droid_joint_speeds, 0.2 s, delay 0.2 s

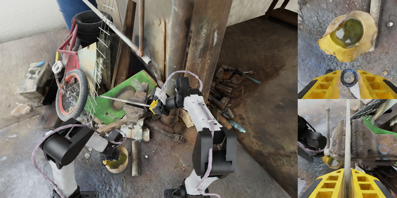R joints 2 96 79 -50 -54 -61, 361 -100 609, 19 82 -54, 97 -24 -2, 8. L joints -31 112 35 -7 -4 -33, 228 130 300, 13 2 -99, 4 -100 -2, 23. Camera -71 -66 1204, 63 -3 -77, -2 -100 1

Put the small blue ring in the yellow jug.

[0.00, 0.00, 0.00, 0.00, 0.00, 0.00, 1.00, 0.09, 0.26, 0.12, 0.10, 0.04, 0.07, 1.00]
